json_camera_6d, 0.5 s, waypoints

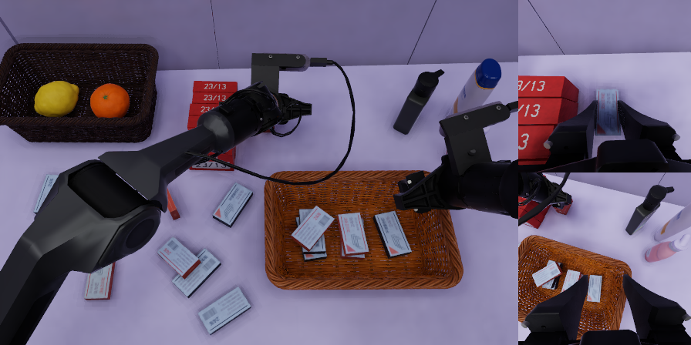R 245 13 615, -16 -2 99, 95 -28 15, 57. L 13 -125 807, 2 -14 99, 100 3 -2, 33. Camera 685, 0 -47 -88
{"right": {"position": [0.245, 0.013, 0.615], "rotation": [-0.273, -0.960, -0.062, 0.949, -0.279, 0.147], "gripper": 0.057}, "left": {"position": [0.013, -0.125, 0.807], "rotation": [0.027, -0.989, -0.143, 0.999, 0.029, -0.017], "gripper": 0.033}}

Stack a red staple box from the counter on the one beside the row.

{"right": {"position": [0.241, 0.015, 0.615], "rotation": [-0.267, -0.963, -0.050, 0.949, -0.271, 0.158], "gripper": 0.058}, "left": {"position": [0.015, -0.127, 0.806], "rotation": [0.026, -0.989, -0.148, 0.999, 0.029, -0.019], "gripper": 0.050}}
